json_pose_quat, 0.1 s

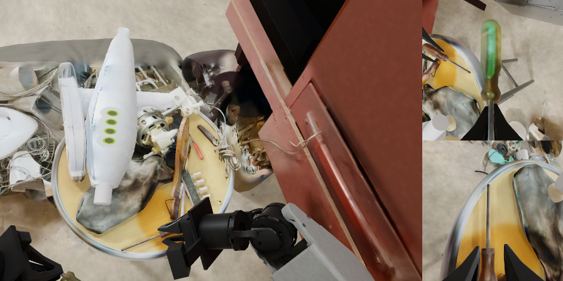R 397 -38 32, 35 66 -66, 87 4 50, 23. L 391 143 82, -11 -61 -79, -31 77 -55, 5. Camera 286 34 600, 41 -34 -85, -37 -91 19
{"right": {"position": [0.397, -0.038, 0.032], "rotation": [0.074, -0.563, -0.716, -0.405], "gripper": 0.023}, "left": {"position": [0.391, 0.143, 0.082], "rotation": [0.104, 0.134, -0.936, 0.308], "gripper": 0.005}}

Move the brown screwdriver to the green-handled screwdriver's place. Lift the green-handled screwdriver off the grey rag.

{"right": {"position": [0.394, -0.043, 0.048], "rotation": [0.076, -0.565, -0.716, -0.404], "gripper": 0.033}, "left": {"position": [0.393, 0.142, 0.083], "rotation": [0.094, 0.094, -0.942, 0.307], "gripper": 0.000}}
